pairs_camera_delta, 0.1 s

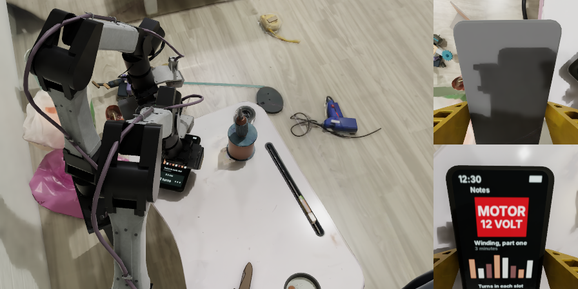R -102 38 1217, 10 38 92, 96 19 -18, 84. L -177 -114 1265, 8 51 86, 40 77 -49, 76. Camera 1346, 0 -53 -85

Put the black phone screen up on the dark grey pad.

R: position x=+22 y=-1 z=-32 rotation rx=+2.9 ry=+4.7 rz=-1.9 grip=-41 | L: position x=+11 y=+25 z=-12 rotation rx=+1.0 ry=-0.3 rz=-1.7 grip=-41
